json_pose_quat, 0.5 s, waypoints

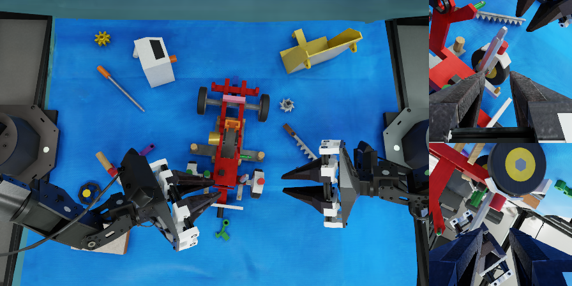R -81 -126 107, 9 88 -46, -85 -18 -49, 23. L -97 18 135, 33 -90 -30, -81 -43 40, 22. Camera -136 20 657, 23 -1 -97, 1 -100 1
{"right": {"position": [-0.081, -0.126, 0.107], "rotation": [0.469, -0.735, 0.438, 0.221], "gripper": 0.023}, "left": {"position": [-0.097, 0.018, 0.135], "rotation": [0.435, 0.743, -0.309, 0.403], "gripper": 0.022}}

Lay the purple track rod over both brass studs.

{"right": {"position": [-0.083, -0.135, 0.117], "rotation": [0.513, -0.815, 0.243, 0.115], "gripper": 0.034}, "left": {"position": [-0.076, 0.046, 0.146], "rotation": [0.505, 0.803, -0.238, 0.208]}}
